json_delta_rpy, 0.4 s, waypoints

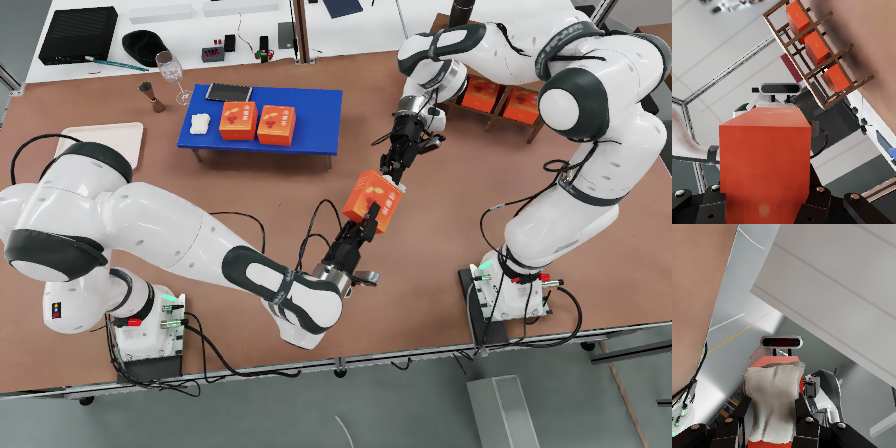R 177 -180 316, -89 42 -16, -36 -45 82, 37. L 103 -116 319, 83 -55 4, 34 45 -83, 50. Camera -320 -10 1136, 43 -3 -90, -10 -99 -2

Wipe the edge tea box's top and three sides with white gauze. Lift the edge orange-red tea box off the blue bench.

{"right": {"position": {"x": -14.7, "y": -26.5, "z": -16.4}, "rotation": {"roll": -0.9, "pitch": -1.1, "yaw": 1.8}, "grip": 0.00}, "left": {"position": {"x": 8.1, "y": 2.0, "z": 5.6}, "rotation": {"roll": -0.4, "pitch": -1.5, "yaw": 0.5}, "grip": 0.12}}
